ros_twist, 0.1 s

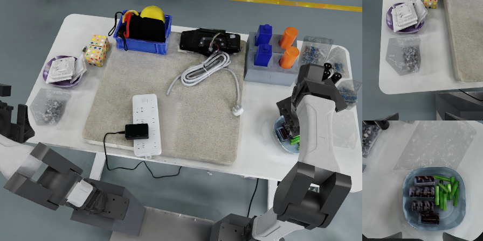R 361 -288 94, 26 -30 -92, -84 -54 -6, 65. L 115 466 173, 56 -1 -83, 1 -100 2, 73. Camera -59 -45 873, 41 10 -91, 23 -97 0

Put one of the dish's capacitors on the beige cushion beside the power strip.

right_twist: {linear: {x: 0.003, y: -0.008, z: -0.028}, angular: {x: 0.00, y: 0.00, z: 0.00}}
right_gripper: {position: 0.068}
left_twist: {linear: {x: 0.000, y: 0.000, z: 0.000}, angular: {x: 0.00, y: 0.00, z: 0.00}}
left_gripper: {position: 0.073}
